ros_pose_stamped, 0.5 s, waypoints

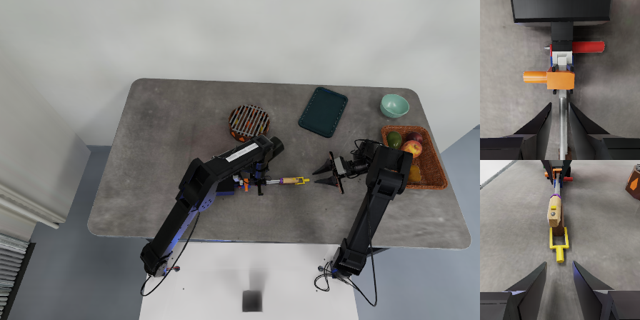R 335 -269 26, -8 86 -50, 100 10 0, 30. L 309 -30 34, -1 1 -100, 100 4 -1, 17. Camera -126 47 979, 49 -1 -87, 1 -100 2
right_pose: {position: {x: 0.3354, y: -0.2694, z: 0.0261}, orientation: {x: -0.582, y: -0.643, z: -0.335, w: 0.368}}
right_gripper: {position: 0.0301}
left_pose: {position: {x: 0.3091, y: -0.0302, z: 0.0342}, orientation: {x: -0.691, y: -0.723, z: 0.002, w: 0.008}}
left_gripper: {position: 0.0175}

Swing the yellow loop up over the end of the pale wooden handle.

right_pose: {position: {x: 0.3342, y: -0.2690, z: 0.0260}, orientation: {x: -0.579, y: -0.645, z: -0.336, w: 0.368}}
right_gripper: {position: 0.0306}
left_pose: {position: {x: 0.3103, y: -0.0285, z: 0.0417}, orientation: {x: -0.691, y: -0.723, z: 0.005, w: 0.008}}
left_gripper: {position: 0.0211}
